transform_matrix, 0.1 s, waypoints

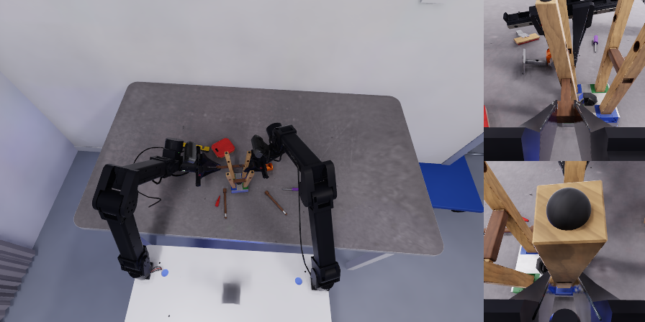R 382 -33 71, -25 73 -63, 97 20 -15, 13. L 371 78 91, 13 -93 -34, -99 -14 1, 14. Camera -108 -41 973, 50 3 -86, 5 -100 0
right matrix: -0.014 0.969 -0.248 0.382 0.651 0.197 0.733 -0.033 0.759 -0.151 -0.633 0.071; gripper: 0.013
left matrix: 0.061 -0.990 0.126 0.371 -0.331 -0.139 -0.934 0.078 0.942 0.015 -0.336 0.091; gripper: 0.014

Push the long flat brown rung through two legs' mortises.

right matrix: -0.021 0.971 -0.237 0.383 0.661 0.191 0.726 -0.035 0.750 -0.141 -0.646 0.072; gripper: 0.000
left matrix: 0.064 -0.989 0.133 0.369 -0.332 -0.147 -0.932 0.085 0.941 0.015 -0.338 0.092; gripper: 0.000
